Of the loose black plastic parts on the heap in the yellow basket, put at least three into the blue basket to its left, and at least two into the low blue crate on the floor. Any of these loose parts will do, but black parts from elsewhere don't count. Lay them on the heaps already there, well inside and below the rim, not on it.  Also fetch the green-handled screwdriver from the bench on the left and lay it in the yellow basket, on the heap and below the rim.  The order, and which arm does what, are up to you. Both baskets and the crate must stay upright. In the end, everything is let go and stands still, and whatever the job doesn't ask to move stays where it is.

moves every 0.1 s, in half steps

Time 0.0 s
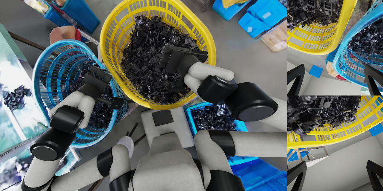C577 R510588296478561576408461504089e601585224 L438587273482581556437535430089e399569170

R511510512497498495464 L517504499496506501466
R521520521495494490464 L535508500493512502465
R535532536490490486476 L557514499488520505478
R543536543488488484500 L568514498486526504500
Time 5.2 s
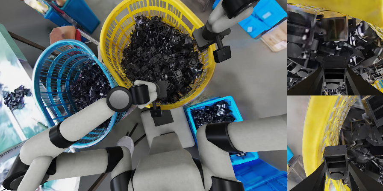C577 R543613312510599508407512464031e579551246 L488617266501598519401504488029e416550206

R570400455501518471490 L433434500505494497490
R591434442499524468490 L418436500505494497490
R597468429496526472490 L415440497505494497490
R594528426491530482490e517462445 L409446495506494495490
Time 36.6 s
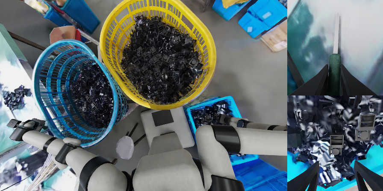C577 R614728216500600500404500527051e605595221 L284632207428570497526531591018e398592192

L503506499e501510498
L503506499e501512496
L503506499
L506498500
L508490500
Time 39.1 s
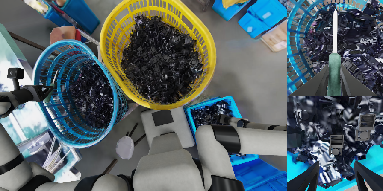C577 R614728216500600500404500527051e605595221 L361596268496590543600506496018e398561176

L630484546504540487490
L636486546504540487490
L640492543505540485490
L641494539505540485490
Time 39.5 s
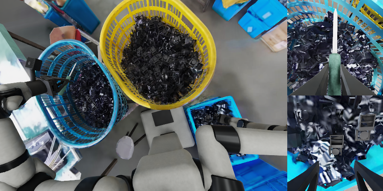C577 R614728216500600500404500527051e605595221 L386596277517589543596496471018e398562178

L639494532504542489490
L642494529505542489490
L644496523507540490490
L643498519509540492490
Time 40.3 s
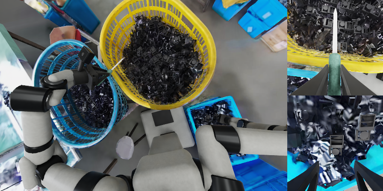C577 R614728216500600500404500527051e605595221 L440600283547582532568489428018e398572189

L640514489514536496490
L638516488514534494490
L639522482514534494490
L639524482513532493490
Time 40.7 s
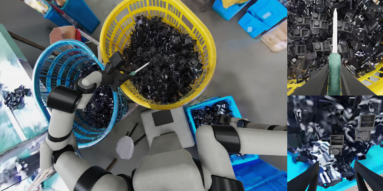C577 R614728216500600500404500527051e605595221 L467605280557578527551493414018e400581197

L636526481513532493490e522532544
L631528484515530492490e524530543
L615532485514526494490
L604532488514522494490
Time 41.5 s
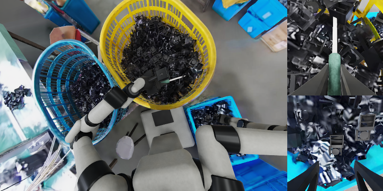C577 R614728216500600500404500527051e605595221 L502621275569571517526497403018e408595209

L501508504
L495504503
L495502503
L495502503
L496502501
L496500501
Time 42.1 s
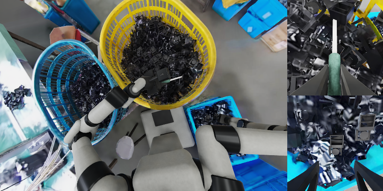C577 R614728216500600500404500527051e605595221 L502622275569570518525499403018e408593209

L496500501
L496500501
hold
hold
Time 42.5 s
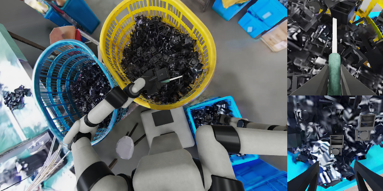C577 R614728216500600500404500527051e605595221 L502622276569570518526500403018e408593208

hold
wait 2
L500502500500500500514
L500504500500500500507
L503504499500500500520
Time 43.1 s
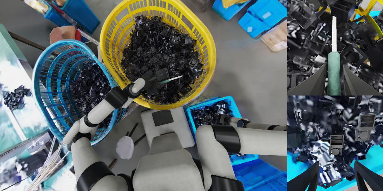C577 R614728216500600500404500527051e605595221 L501623275568571518526500404027e408593208

L504500501500500500513
L502486501501502498509e497474501
L503472499e496464501
L494446500
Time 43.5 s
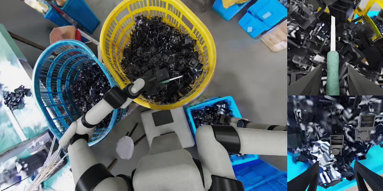C577 R614728216500600500404500527051e605595221 L501621275568571517526499403037e407589207

L487430500
L482414499
L484410491
L488424492
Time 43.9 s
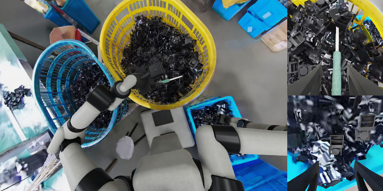C577 R614728216500600500404500527051e605595221 L497608275568571519528500404037e405582206

L490440491e495448488
L499468491e499464491
L501482498
L505496497
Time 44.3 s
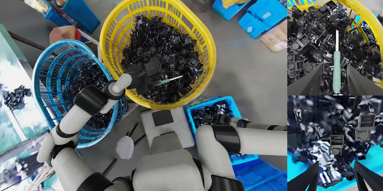C577 R614728216500600500404500527051e605595221 L495600275567571520527501404037e405575205

L505496497
L505496497
L508496496
L505496497
L504498499
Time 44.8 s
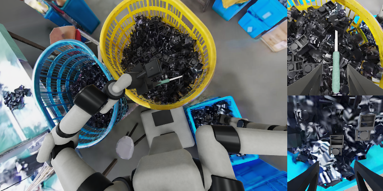C577 R614728216500600500404500527051e605595221 L495600274568571519527501404037e405575205

hold
hold
hold
hold
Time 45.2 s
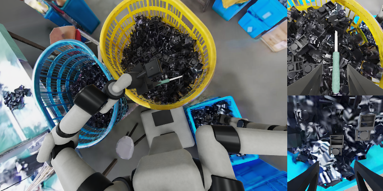C577 R614728216500600500404500527051e605595221 L495600274568571519527500404037e405575205

hold
hold
hold
hold
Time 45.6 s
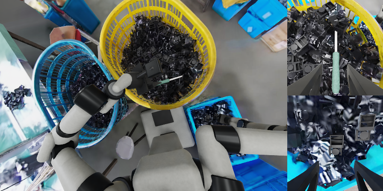C577 R614728216500600500404500527051e605595221 L495600274568571519526501404037e405575205

hold
hold
hold
hold
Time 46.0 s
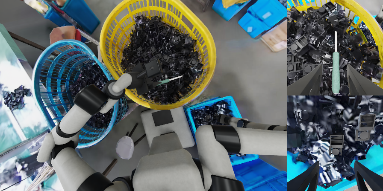C577 R614728216500600500404500527051e605595221 L495600274568571519526501404037e405575205

done
